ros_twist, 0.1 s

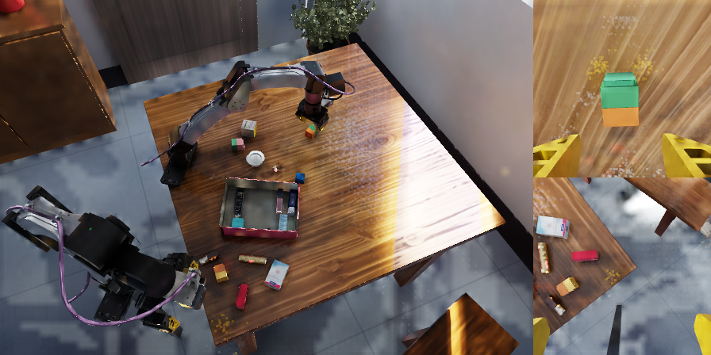R 273 -277 311, 46 0 -89, -1 -100 -1, 93. L 434 470 73, 5 8 -100, 90 -44 1, 52. Camera 495 -430 1084, -14 53 -84, 97 24 -1

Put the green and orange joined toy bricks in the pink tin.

right_twist: {linear: {x: 0.000, y: 0.000, z: 0.000}, angular: {x: 0.00, y: 0.00, z: 0.00}}
right_gripper: {position: 0.093}
left_twist: {linear: {x: 0.000, y: -0.001, z: -0.003}, angular: {x: -0.02, y: 0.04, z: 0.00}}
left_gripper: {position: 0.052}
